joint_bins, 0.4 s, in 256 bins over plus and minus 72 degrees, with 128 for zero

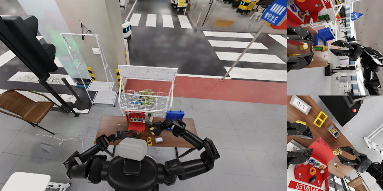R joints -69 -74 76 -127 -10 -1 59, 373 -116 284, 9 56 -82, 64 60 48, 28. L joints 6 59 -31 -124 32 -5 -29, 336 13 252, 27 -96 -13, -96 -25 -12, 27. Camera -45 -56 1357, 62 2 -79, 5 -100 1

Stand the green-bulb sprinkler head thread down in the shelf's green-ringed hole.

130 125 129 129 128 125 125 75 113 141 130 105 105 155 125 0
